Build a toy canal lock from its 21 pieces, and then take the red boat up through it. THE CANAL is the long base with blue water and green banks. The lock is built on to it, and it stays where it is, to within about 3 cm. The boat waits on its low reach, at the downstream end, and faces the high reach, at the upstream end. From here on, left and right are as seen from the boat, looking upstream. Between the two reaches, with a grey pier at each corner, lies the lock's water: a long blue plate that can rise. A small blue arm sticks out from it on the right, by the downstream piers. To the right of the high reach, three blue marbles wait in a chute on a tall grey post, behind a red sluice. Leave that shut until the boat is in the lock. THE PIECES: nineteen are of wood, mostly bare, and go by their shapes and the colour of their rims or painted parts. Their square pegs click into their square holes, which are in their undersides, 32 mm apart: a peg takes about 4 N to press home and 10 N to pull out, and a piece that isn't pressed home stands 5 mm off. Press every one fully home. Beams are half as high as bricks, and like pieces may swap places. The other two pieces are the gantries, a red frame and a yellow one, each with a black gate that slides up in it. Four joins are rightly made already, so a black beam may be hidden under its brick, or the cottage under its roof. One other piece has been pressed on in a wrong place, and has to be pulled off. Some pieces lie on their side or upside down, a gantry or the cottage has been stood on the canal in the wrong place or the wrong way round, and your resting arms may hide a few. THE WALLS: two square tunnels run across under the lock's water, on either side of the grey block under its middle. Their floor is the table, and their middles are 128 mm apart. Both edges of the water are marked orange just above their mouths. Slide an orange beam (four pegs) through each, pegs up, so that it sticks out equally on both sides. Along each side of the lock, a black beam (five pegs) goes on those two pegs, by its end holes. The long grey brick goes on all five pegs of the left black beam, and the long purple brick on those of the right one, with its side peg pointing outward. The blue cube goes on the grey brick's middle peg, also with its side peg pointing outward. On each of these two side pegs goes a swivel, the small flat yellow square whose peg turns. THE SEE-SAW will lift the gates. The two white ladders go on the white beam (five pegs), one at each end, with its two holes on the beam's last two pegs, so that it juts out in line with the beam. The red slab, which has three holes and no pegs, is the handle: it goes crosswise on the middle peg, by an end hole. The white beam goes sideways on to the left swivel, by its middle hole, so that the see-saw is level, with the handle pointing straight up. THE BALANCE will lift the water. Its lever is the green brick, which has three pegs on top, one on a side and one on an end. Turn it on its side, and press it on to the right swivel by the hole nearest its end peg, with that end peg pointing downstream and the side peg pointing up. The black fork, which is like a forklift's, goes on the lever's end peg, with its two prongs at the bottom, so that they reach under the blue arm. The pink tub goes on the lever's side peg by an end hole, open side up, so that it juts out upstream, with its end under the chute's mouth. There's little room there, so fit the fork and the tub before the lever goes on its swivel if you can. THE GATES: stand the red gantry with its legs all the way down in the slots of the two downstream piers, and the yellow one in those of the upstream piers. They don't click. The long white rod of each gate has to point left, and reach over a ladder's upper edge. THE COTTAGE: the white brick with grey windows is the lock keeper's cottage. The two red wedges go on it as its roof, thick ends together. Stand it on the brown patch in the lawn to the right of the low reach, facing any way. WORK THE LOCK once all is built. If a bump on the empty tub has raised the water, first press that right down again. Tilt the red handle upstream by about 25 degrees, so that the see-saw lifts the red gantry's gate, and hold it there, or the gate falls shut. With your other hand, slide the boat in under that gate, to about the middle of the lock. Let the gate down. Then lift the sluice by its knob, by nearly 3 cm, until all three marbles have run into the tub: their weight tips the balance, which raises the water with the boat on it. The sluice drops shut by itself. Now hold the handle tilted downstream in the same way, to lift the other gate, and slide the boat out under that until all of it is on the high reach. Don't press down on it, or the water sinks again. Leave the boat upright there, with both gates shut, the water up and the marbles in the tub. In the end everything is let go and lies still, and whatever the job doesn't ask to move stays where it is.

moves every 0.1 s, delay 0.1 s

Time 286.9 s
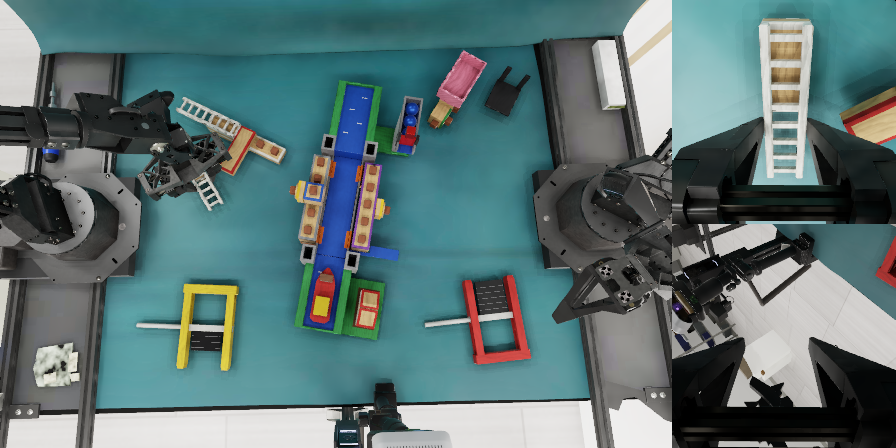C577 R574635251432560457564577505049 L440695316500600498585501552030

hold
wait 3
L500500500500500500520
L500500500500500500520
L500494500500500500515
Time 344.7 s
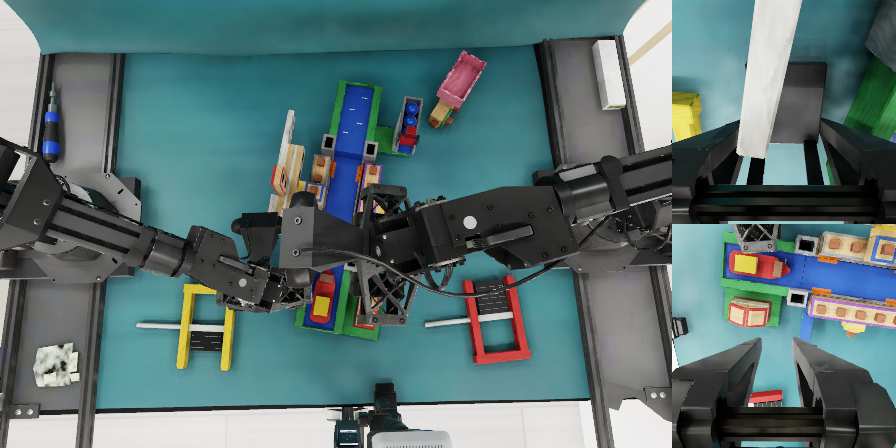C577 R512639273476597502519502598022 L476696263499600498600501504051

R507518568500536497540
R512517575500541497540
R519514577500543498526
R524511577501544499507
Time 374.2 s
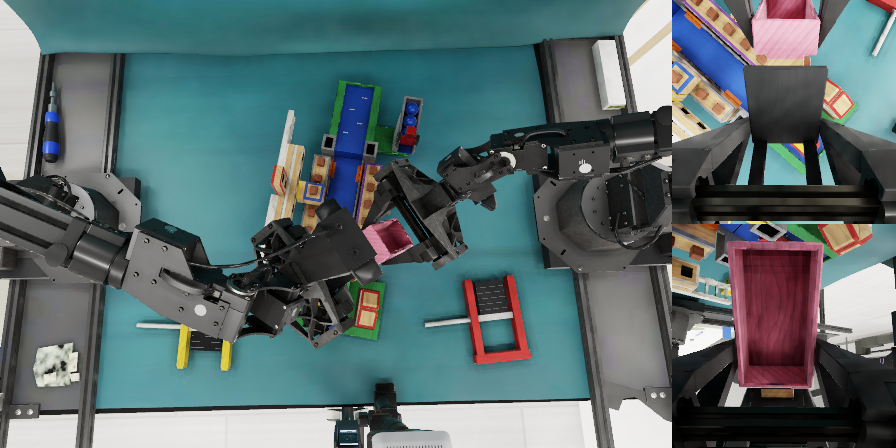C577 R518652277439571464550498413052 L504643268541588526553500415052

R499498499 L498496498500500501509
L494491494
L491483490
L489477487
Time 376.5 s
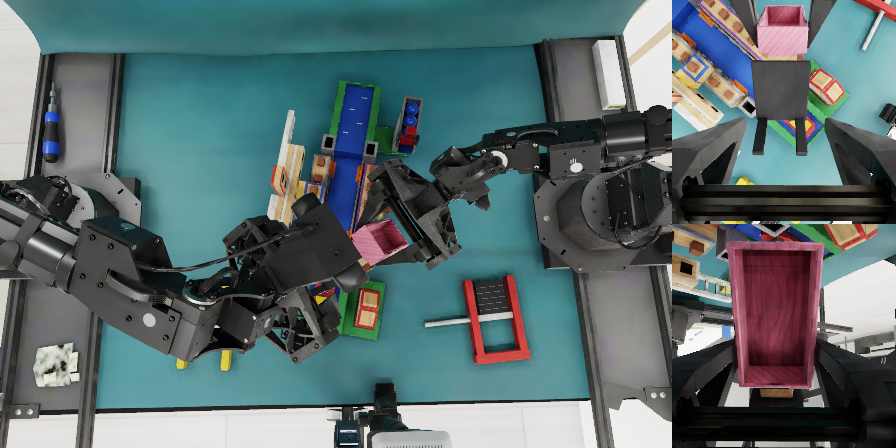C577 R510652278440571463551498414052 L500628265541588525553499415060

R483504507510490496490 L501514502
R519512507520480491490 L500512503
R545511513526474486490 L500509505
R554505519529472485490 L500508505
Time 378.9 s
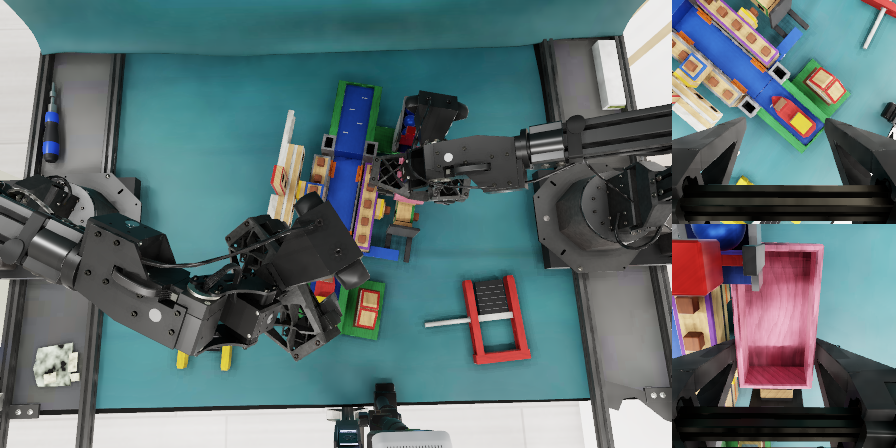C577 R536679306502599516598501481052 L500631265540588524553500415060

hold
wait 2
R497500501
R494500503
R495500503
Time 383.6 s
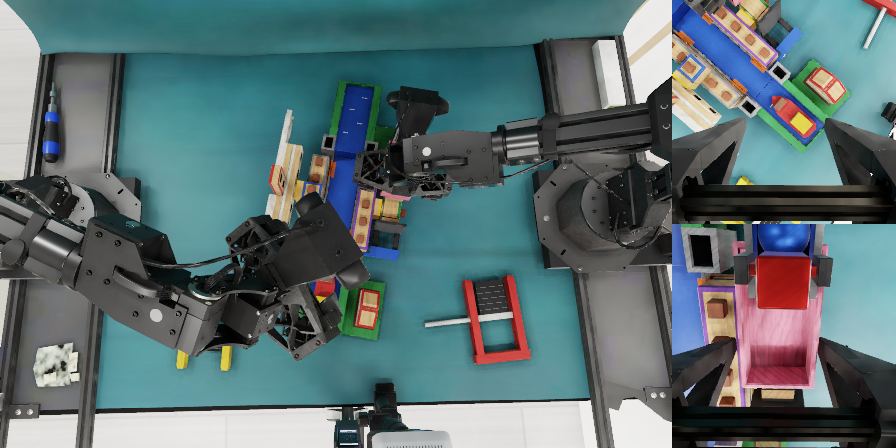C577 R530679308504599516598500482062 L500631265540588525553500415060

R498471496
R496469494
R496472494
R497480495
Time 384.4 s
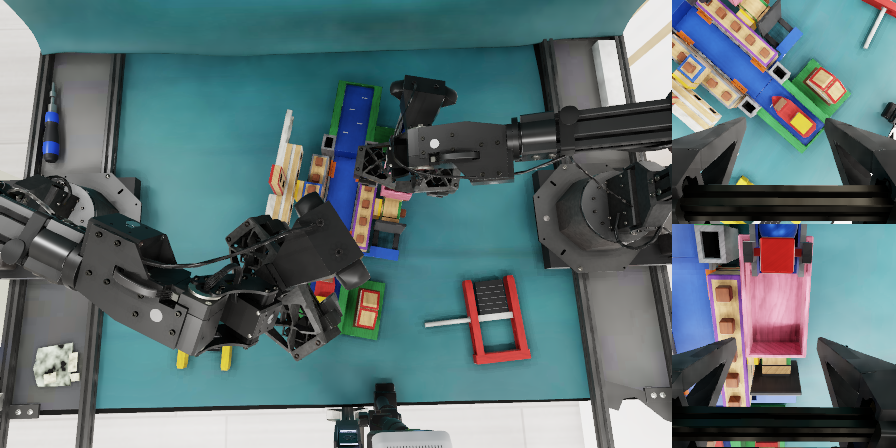C577 R530670307504599516598499481062 L500631265540588525553500415060

R498493497
R498495498
R499497499
R499498500
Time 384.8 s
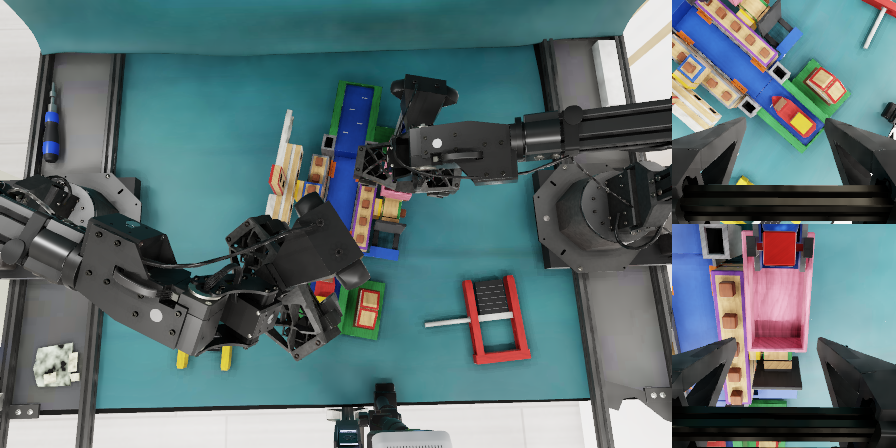C577 R530668306503599516598501481062 L500631265540588525553500415060

hold
hold
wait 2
R500497491500494500500
R499494482500489500500
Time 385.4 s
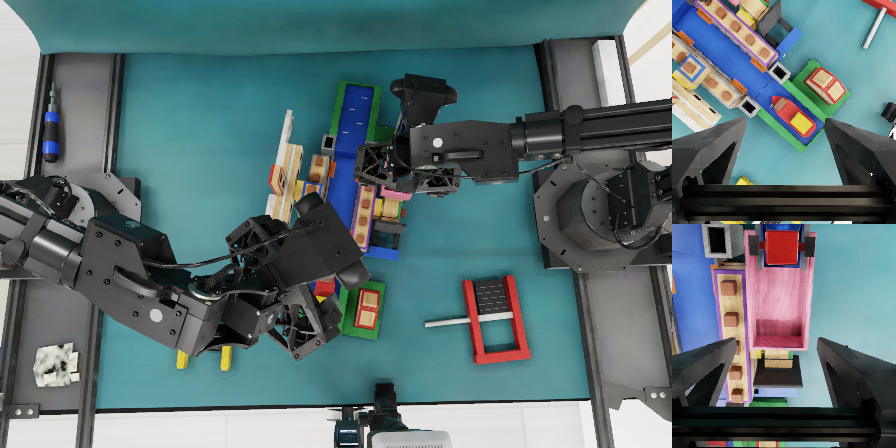C577 R530668306502599516599500483062 L500631265540588525553500415060

R498490464500480501500
R499488451501473500500
R504485439501466500470
R508484432501462500470
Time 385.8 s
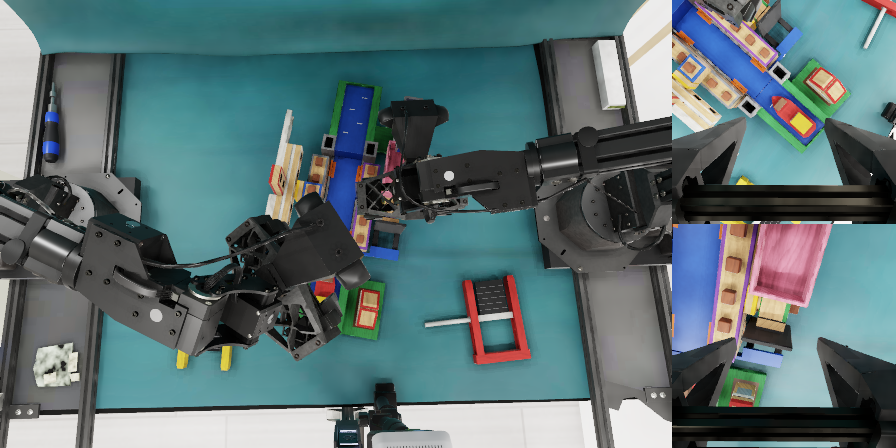C577 R530664289497599517599500515050 L500631265540588525553500415060

R514483429501459501482
R518482429502459501500
R525482431502458501500
R529483433502458501500
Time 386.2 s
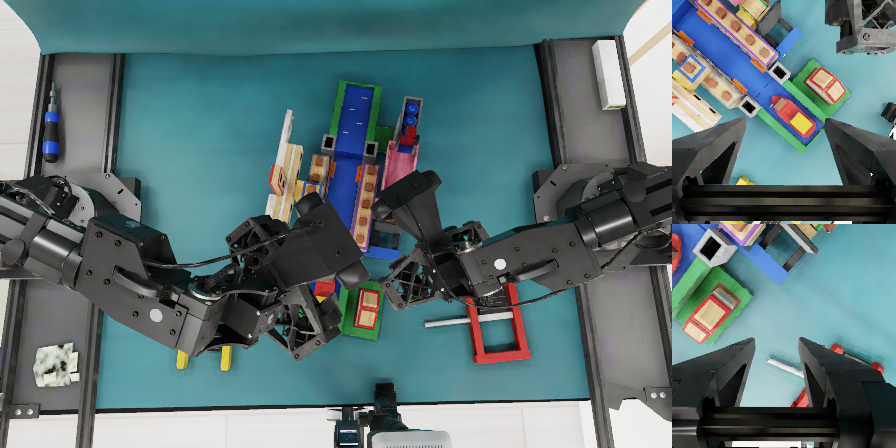C577 R538657260487598514574500567033 L500631265540588525553500415060

R535483436502458501500
R539483439502458501500
R543488446504457500500
R545494451505456499500
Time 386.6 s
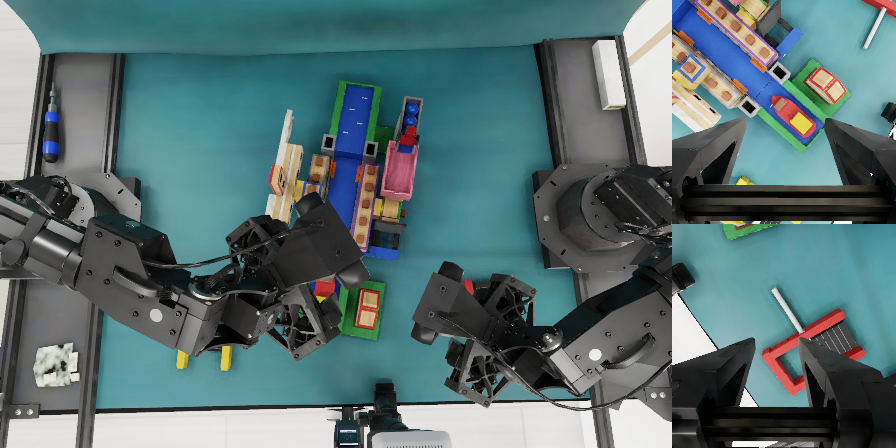C577 R553652238481598508528497596033 L500631265540588525553500415060

R541507465508456495500
R536518477512456493500
R531529490516458490500
R528537497518460488500
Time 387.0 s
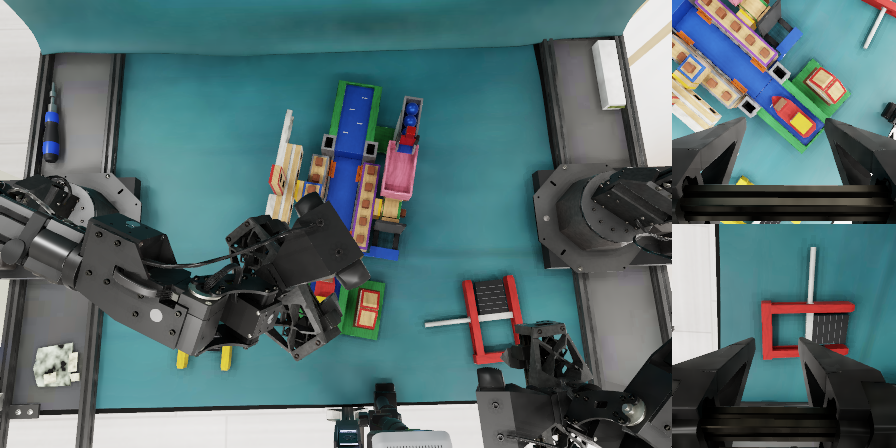C577 R566656230484598510471485595033 L500631265540588525553500415060

R526541502519460486500
R526542505520460485500
R525541508520460484500
R526539510519461483500
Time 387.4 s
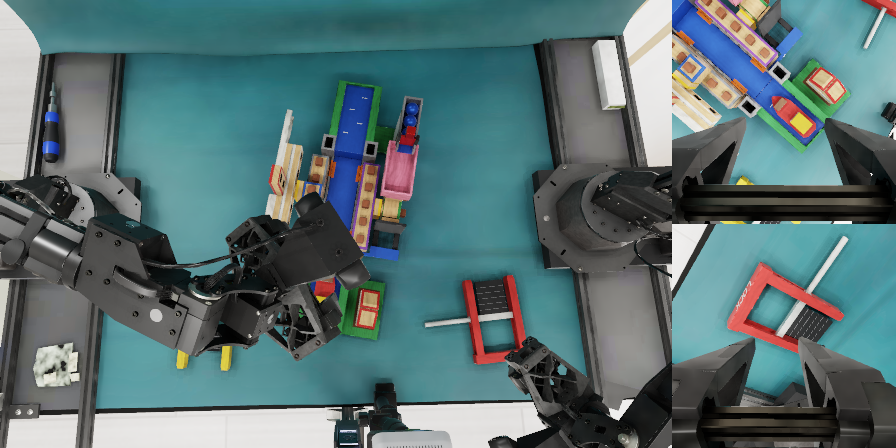C577 R575666230490597523430477568033 L500631265540588525553500415060

R526537512519461482500
R526536514519461482500
R525532515518464482500
R523530517517467482500
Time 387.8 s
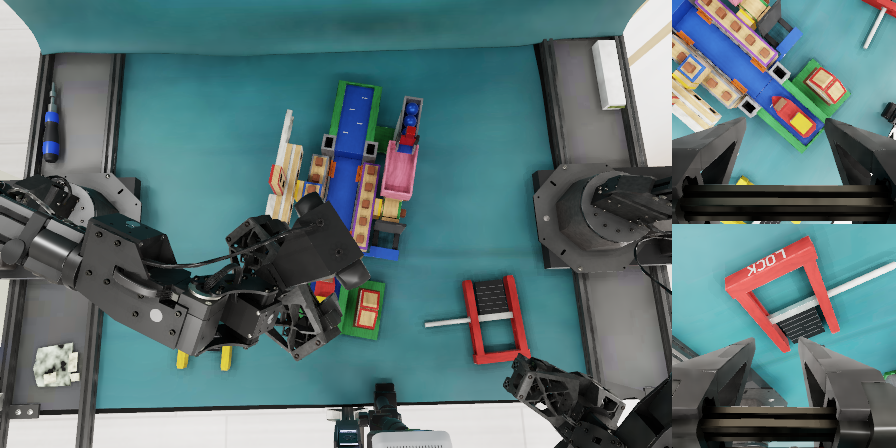C577 R584677234494592539402488515033 L500631265540588525553500415060

R518528518514475485500
R514526518512481488500
R508526517508490493500
R504526518505496497500
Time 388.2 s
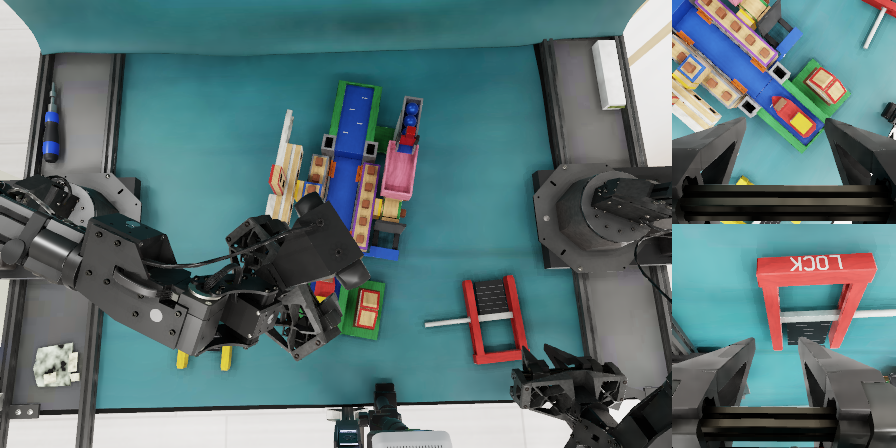C577 R588684238495588547400498493033 L500631265540588525553500415060

R502519514504500498500
R502512510503500499500
R502508509503501499500
R502507508503501499500
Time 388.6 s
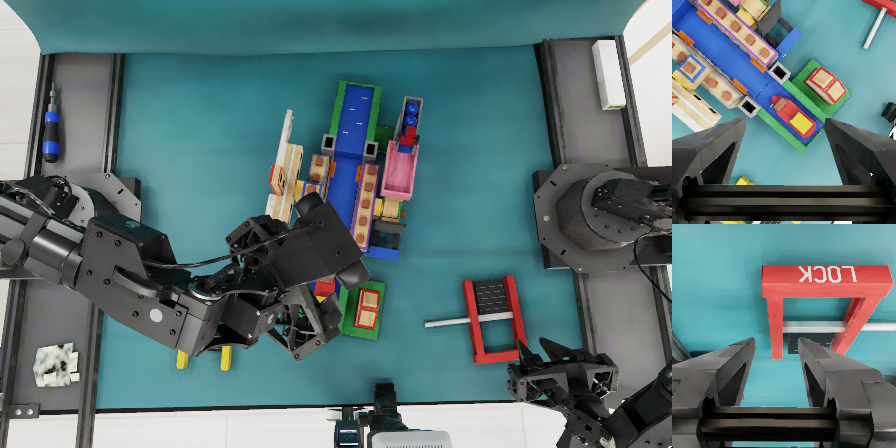C577 R588686239495588547400499492033 L500631265540588525553500415060

R502506508503501499500
R502506508503501499500
R501505506
R500503504
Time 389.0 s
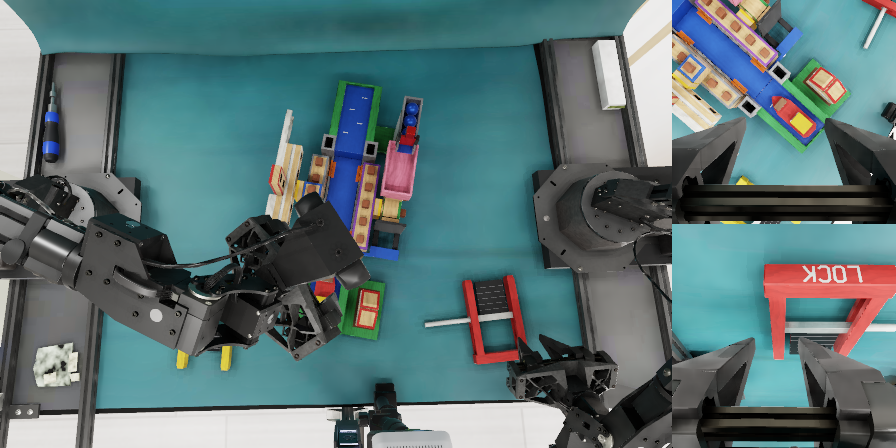C577 R588687241496587548400500492033 L500631265540588525553500415060

R500502502
hold
hold
hold
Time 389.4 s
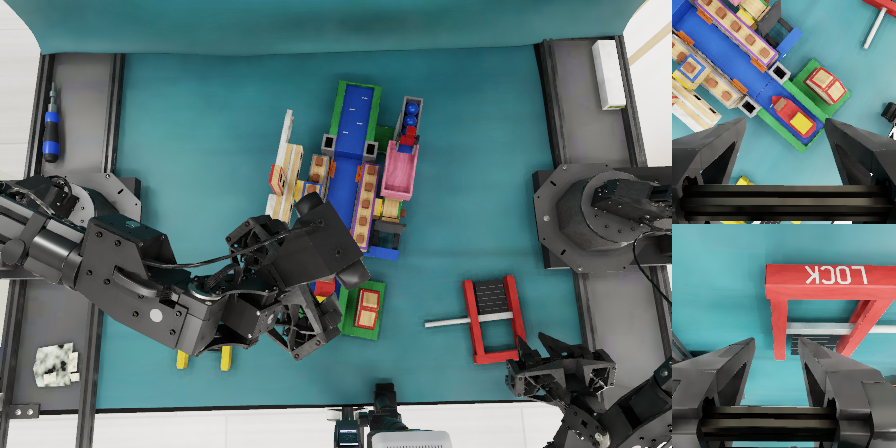C577 R588688242496587549400500492033 L500631265540588525553500415060

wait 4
R499507505
R498515510
R498520512
R498522513
R499518511
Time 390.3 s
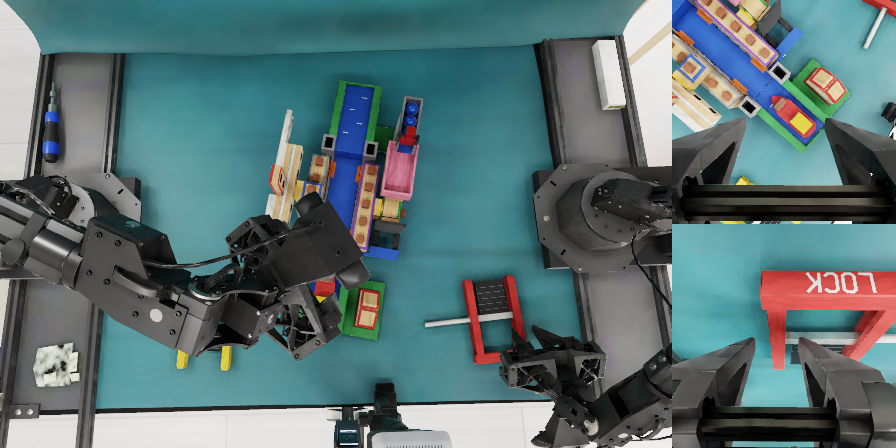C577 R588694245496587549400500492033 L500631265540588525553500415060

R499514508
R499508505
R500504502
hold
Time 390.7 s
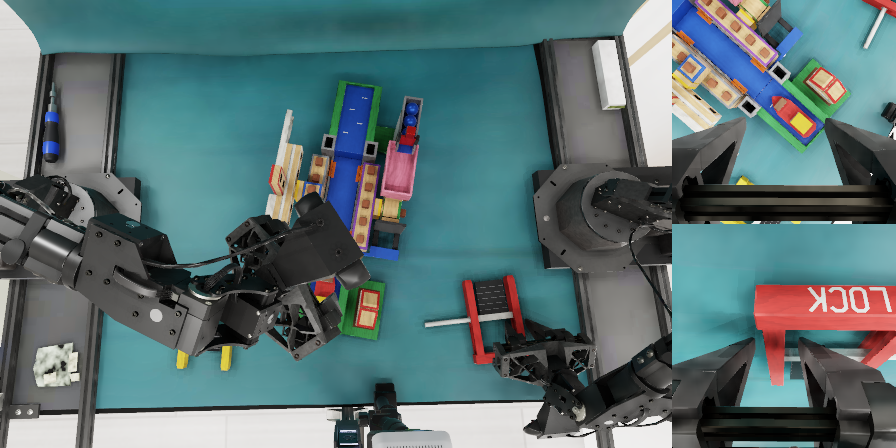C577 R587697247496587549400500492033 L500631265540588525553500415060

hold
R500500501501500500468
R500500501501500500468
R500500500500500500482
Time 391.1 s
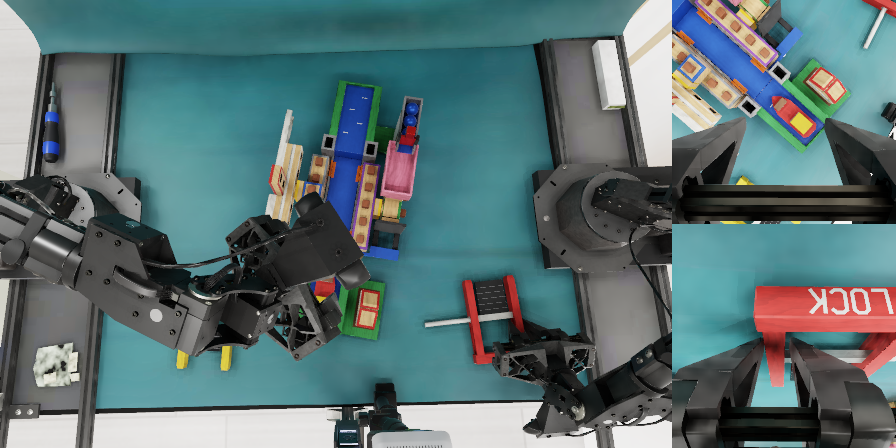C577 R587697247496587549400500492013 L500631265540588525553500415060

R500500500500500500489
R500500500500500500489
R500500500500500500489
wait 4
R500488500 L491496504
R500476500 L481489506499500501500
R498470499496506494490 L470489509
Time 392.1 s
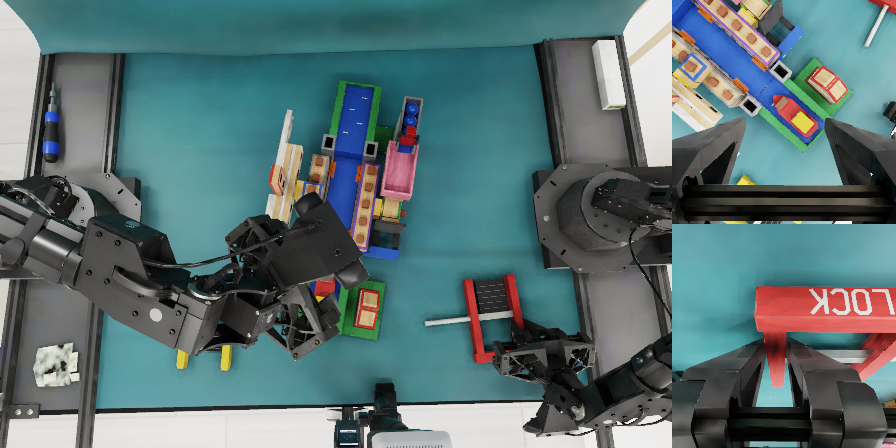C577 R588694248498586551400502493013 L496631267538589525553500415060

R496468496490511488490 L465492510
R489468492481519482490 L469496507
R485466488474523478490 L475499504
R477461484466524480490 L485500500
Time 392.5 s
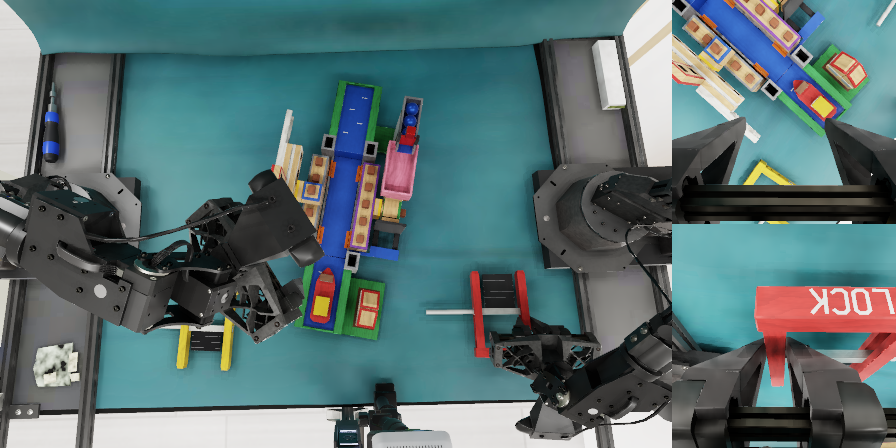C577 R586686248523591535403522508013 L488629270538589525554500416060

R470455481462523483490 L492500498
R460447481457521490490 L497499497
R454442483455520495490 L498499497
R446440491455518504490 L498499497
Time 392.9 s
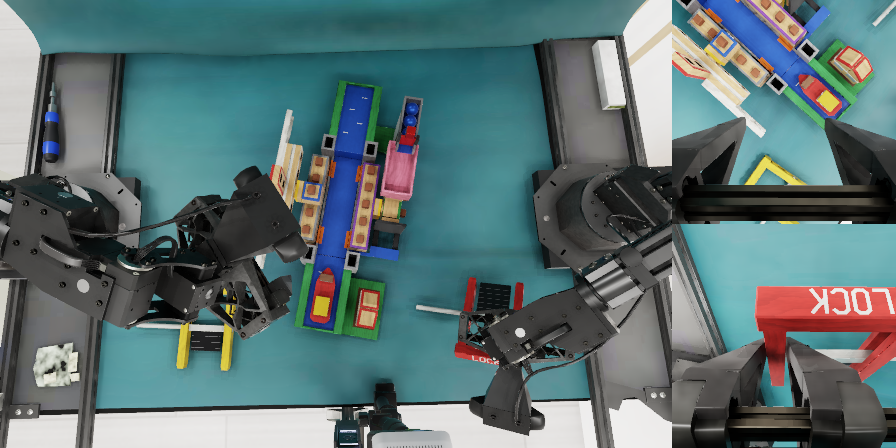C577 R574671244542589483412545517013 L486630271538589524554500416060

R441441498457518511490 L498499497
R436451509464516517490 L498499497
R431461518470515520490
R429472526476511520490
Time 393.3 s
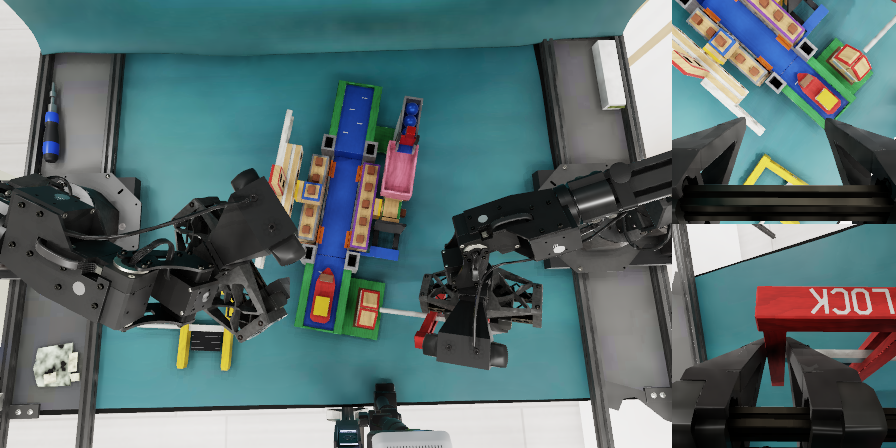C577 R554657248523577440409539515013 L486629270539589524553500415060

R428479530480509520490
R429486534481506520490
R430488536481505520490
R436489537482504520490
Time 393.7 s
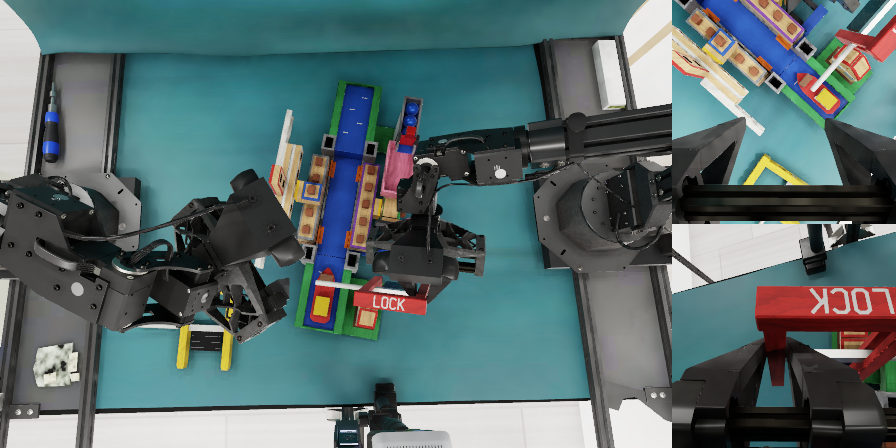C577 R531655260502565424403521515013 L486629270539589524553500415060

R442489538484504520490
R455494531487504517490
R465498525490504514490
R479503512494502509490
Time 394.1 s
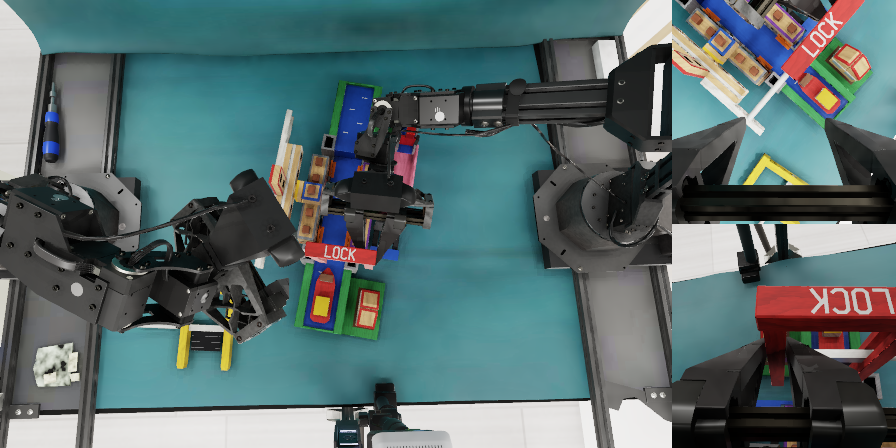C577 R516657273488553416402506518013 L485629270539589524553500415060

R488506503496501506490
R493501498498500504490
R494496497498501504490
R496493497498500503490
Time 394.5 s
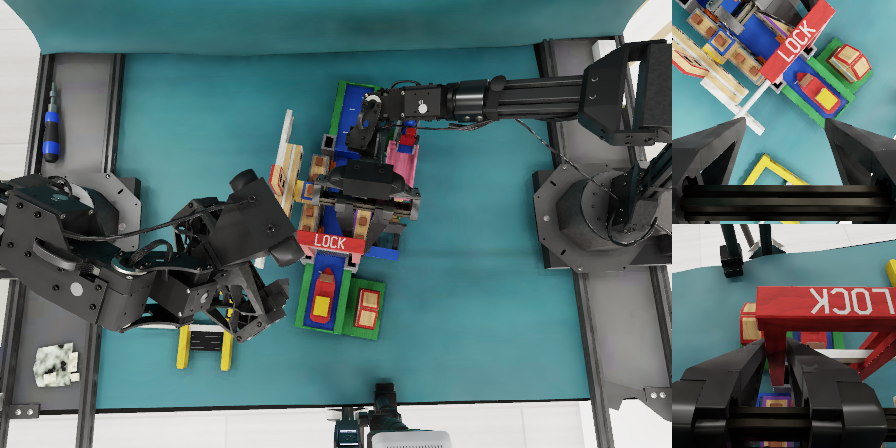C577 R513660275487551415402504518013 L485629270539589524553500415060

R496492497498500503490
R497492497498500503490
R497492498498500503490
R497493498
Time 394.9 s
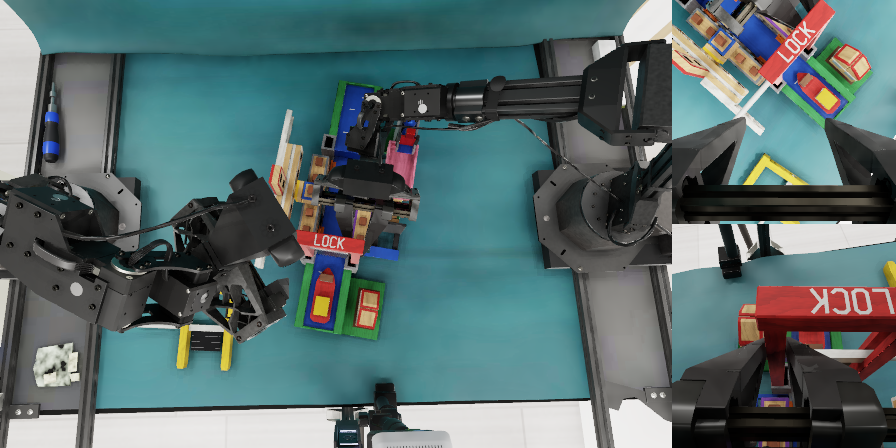C577 R513660274486550415402503518013 L485629270539589524553500415060

R498494498
R498496499
R498496499
R499497500
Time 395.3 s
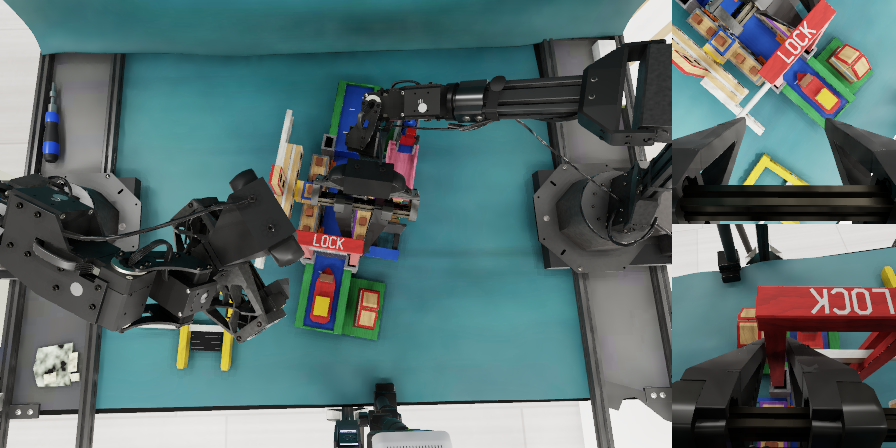C577 R513659274485549414402503518013 L485629270539589524553500415060

R499497499
R500498499
R500498500
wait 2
R500502500
R500505500
R500506500
R501507500
R501508499
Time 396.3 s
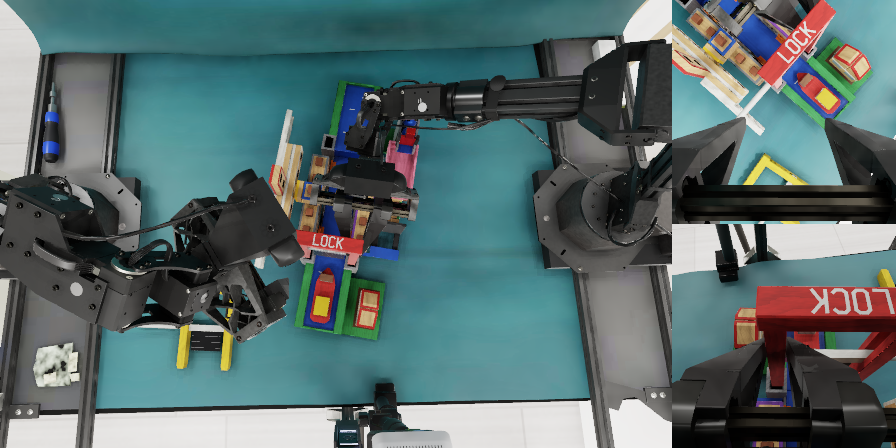C577 R512659274485549414402500518013 L485629270539589524553500415060

R501509499
R502511499
R502513499
R502515499
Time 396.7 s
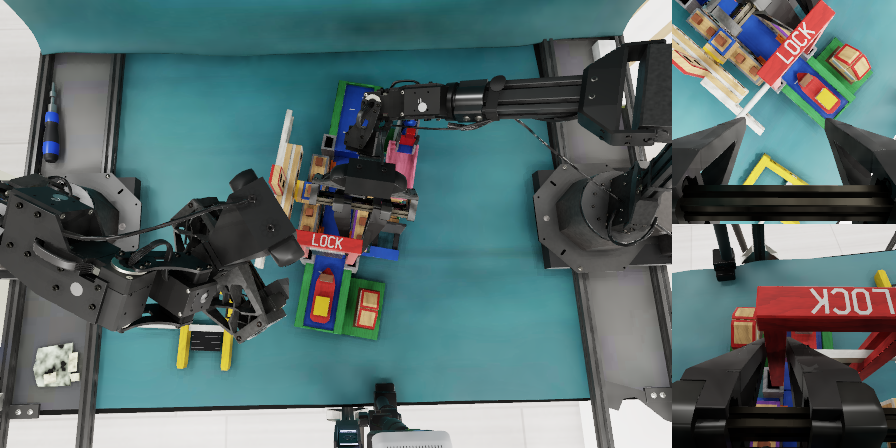C577 R512660274484549414402499518013 L485629270539589524553500415060

R503516499
R503517499
R503518499500501497490
R503519499
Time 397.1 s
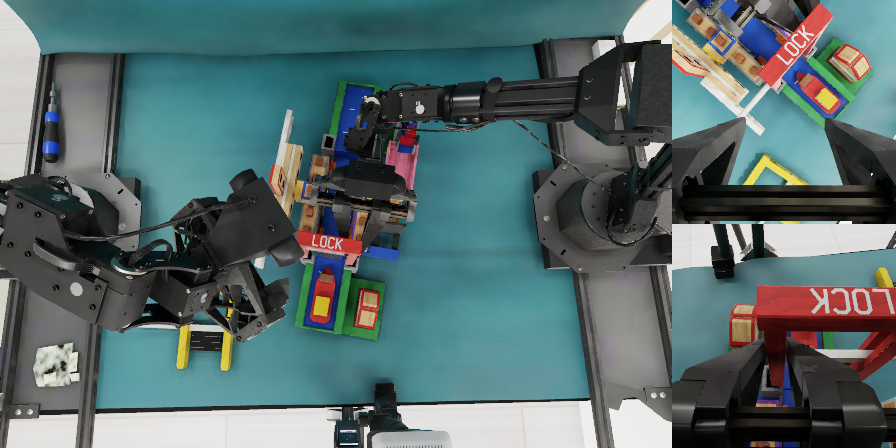C577 R512661274483549414402498518013 L485629270539589524553500415060

R504522499500501497490
R504521500501500496490
R500500500500500500490
hold
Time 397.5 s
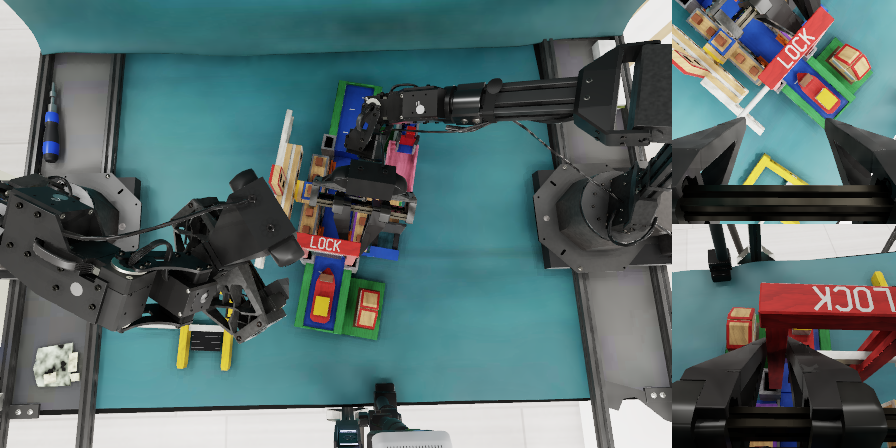C577 R511661274482547414402497519013 L485629270539589524553500415060

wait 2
R503500501499500499490
R505499501
R505500501
R504502501
R503503501
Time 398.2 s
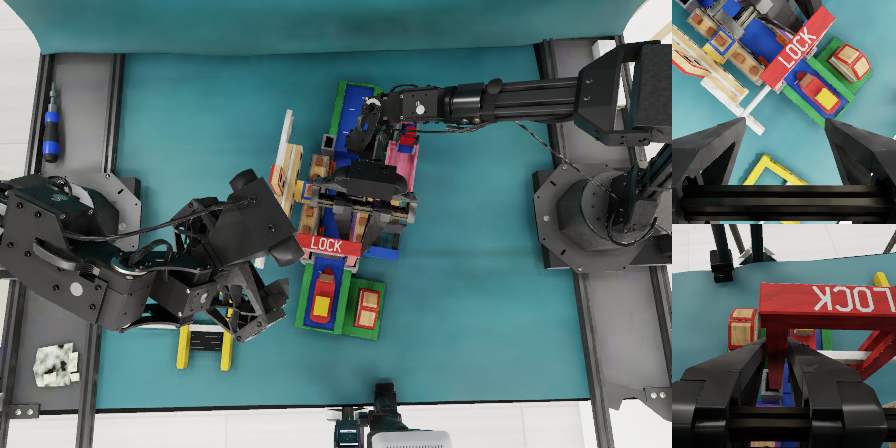C577 R512661274483547413402498518013 L485629270539589524553500415060

R503505500
R503507501
R503509501
R503510501
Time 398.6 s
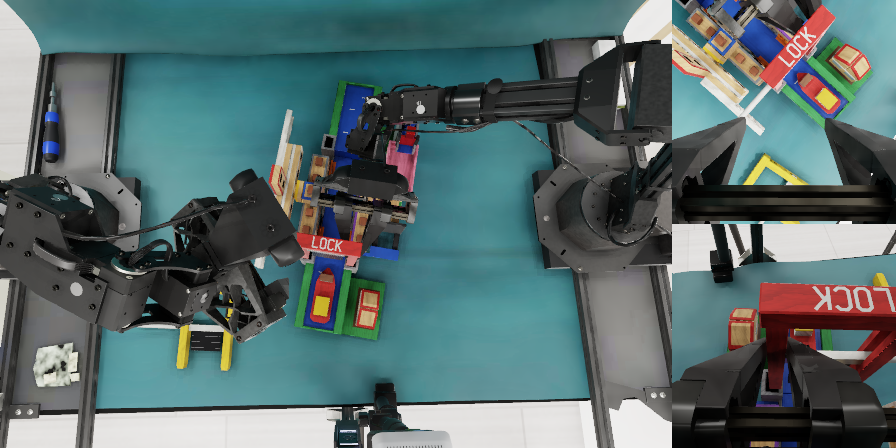C577 R512661274483547413402497518013 L485629270539589524553500415060

R503513501
R503516501
R503518501
R503521501500501497490
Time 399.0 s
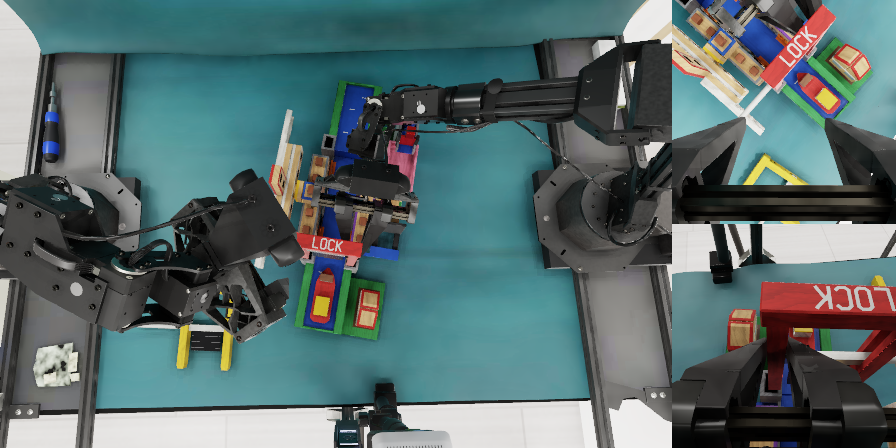C577 R512661274482546413402495518013 L485629270539589524553500415060

R503524501500501496490
R503526502500501496490
R500500500500500500490
R500500500
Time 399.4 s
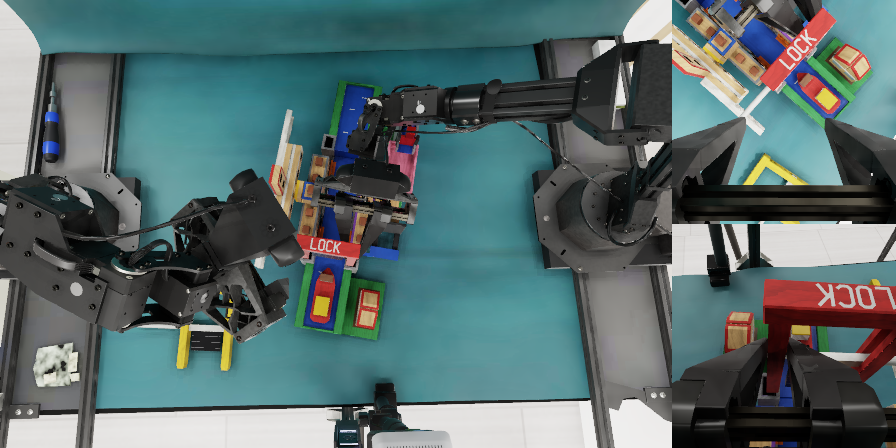C577 R511661273481544412402495519013 L485629270539589524553500415060

R500502500
R500502501
R501502501
R502501503498500500490
R504500504496500500490
R505500504497500500490
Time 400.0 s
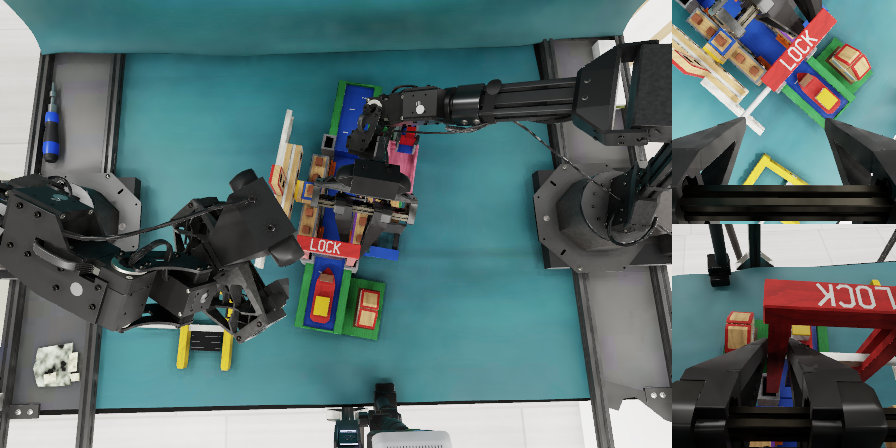C577 R512660273482543412402494517013 L485629270539589524553500415060

R504503504497501499490
R503506503
R502506502
R502508502
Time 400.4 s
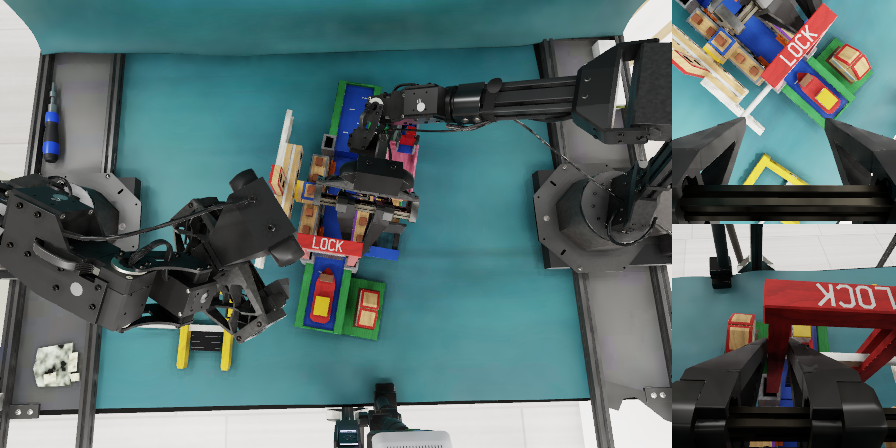C577 R512660273481542411402493517013 L485629270539589524553500415060

R502510502
R502511503
R502513503499501497490
R502514503499501497490
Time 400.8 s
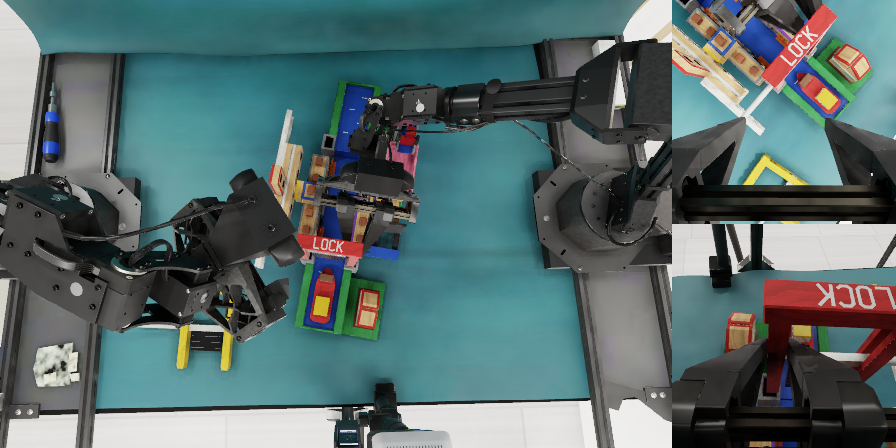C577 R512661273481542411402493517013 L485629270539589524553500415060

R502516503499501498490
R502518503
R502521502499501497490
R502524503500501497490
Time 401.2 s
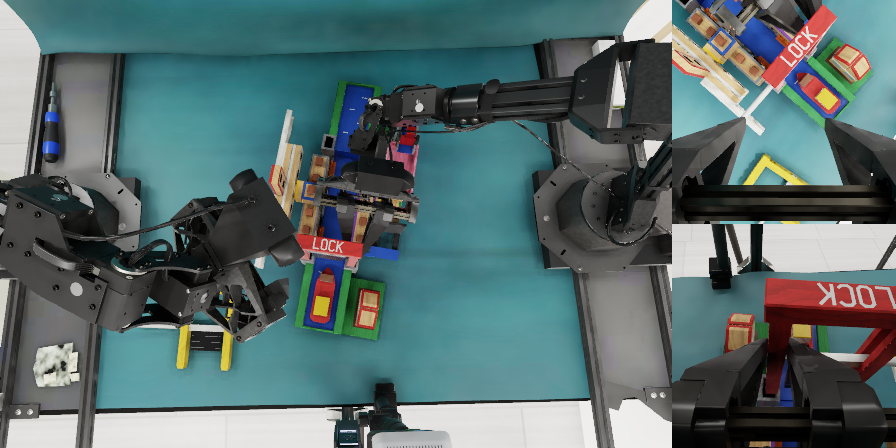C577 R512661273481540410402492517013 L485629270539589524553500415060

R500500500500500500490
R500500500
R500503502
R500502502
R501501504499501499490
R502499504498502499490
R501501504
R501503503
R501504503
R502505504
R501507503
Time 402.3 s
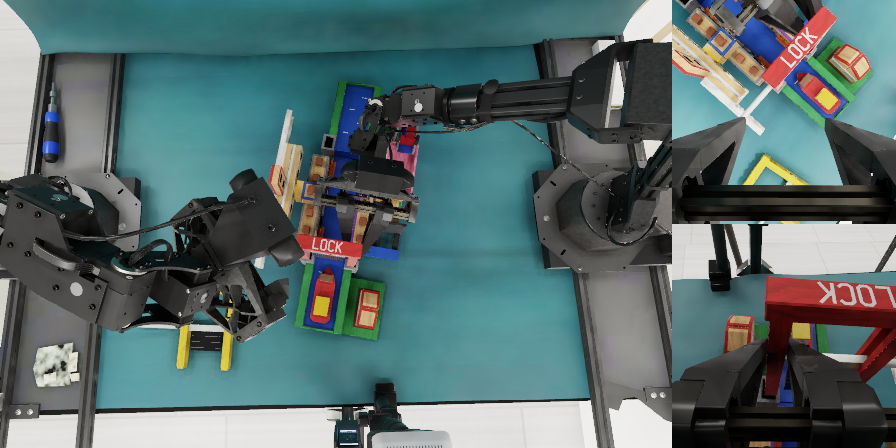C577 R512661273481539410402492518013 L485629270539589524553500415060

R501509503
R501511503
R502514503
R501516503
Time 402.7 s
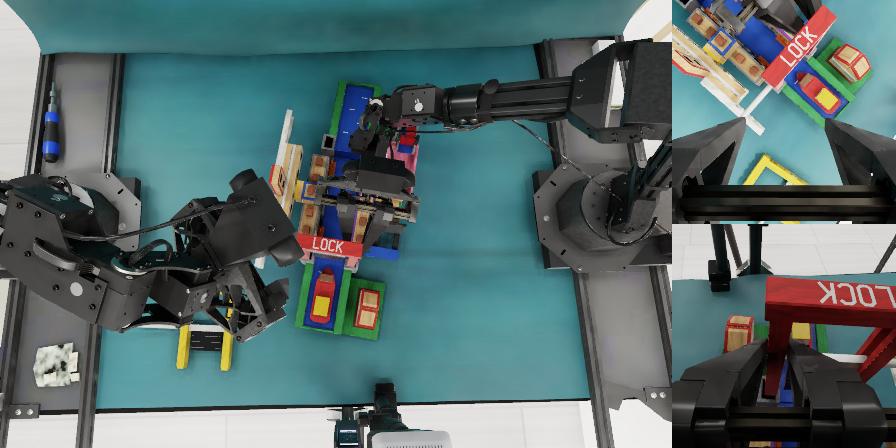C577 R512661273480539410402491518013 L485629270539589524553500415060

R501519502
R502519502
R502521502
R500500500500500500490
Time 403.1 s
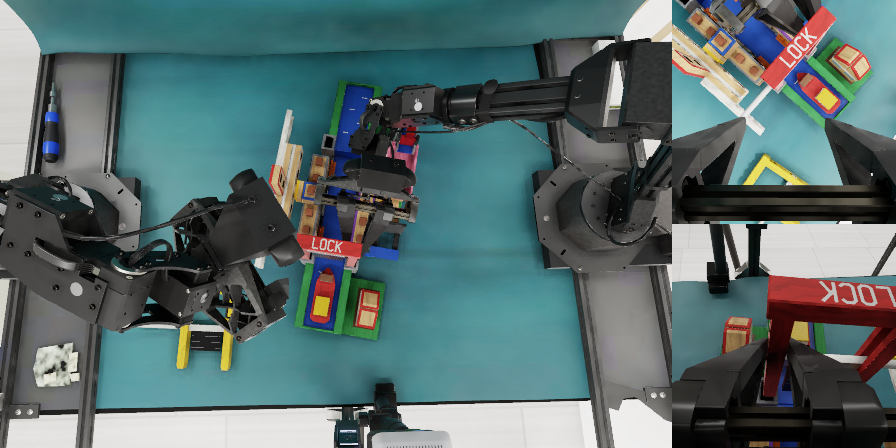C577 R512661273480537409402490518013 L485629270539589524553500415060

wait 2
R500502501
R499500501
R500498501
R501497501
R501496502
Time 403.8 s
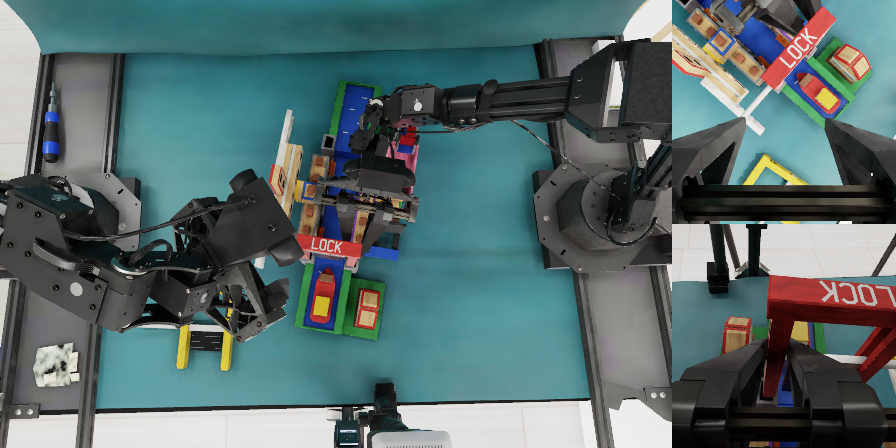C577 R512661273480538410402491518013 L485629270539589524553500415060

R502495502
R502495502
R502495501
R502495501
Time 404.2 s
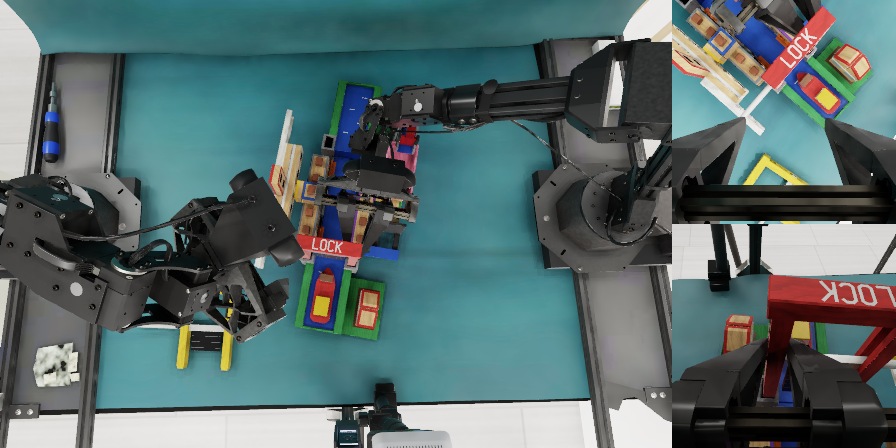C577 R512661273480538410402491518013 L485629270539589524553500415060

R501494501
R502495501
R502495501
R501495501
R501498500
hold
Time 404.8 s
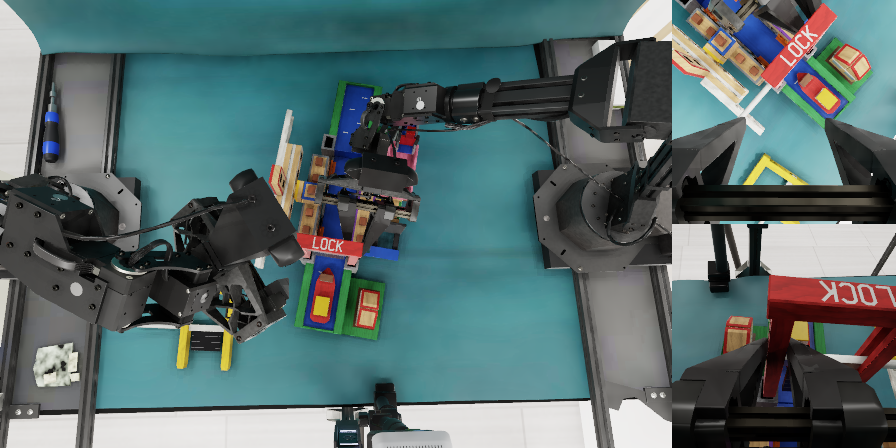C577 R512660274480538410402490518013 L485629270539589524553500415060

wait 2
R501500500
R501502500
R501503500
R500504500
R500505500
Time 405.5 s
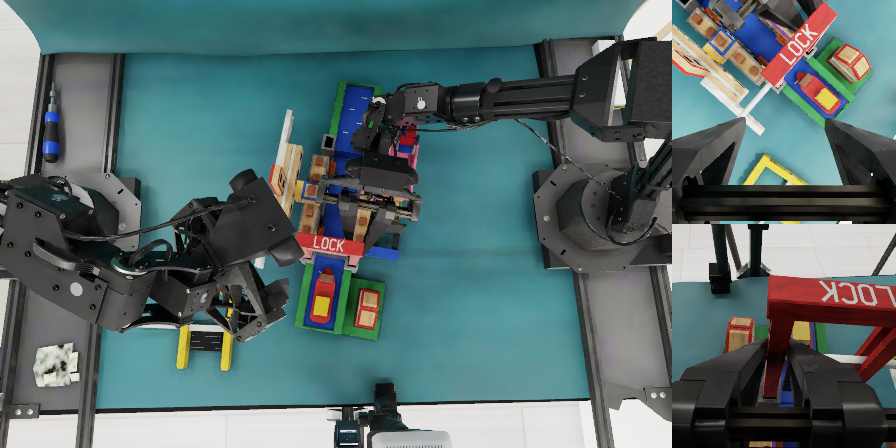C577 R513661274480538410402491518013 L485629270539589524553500415060

R500506500
R499508500
R499509500
R499511500
R500513500
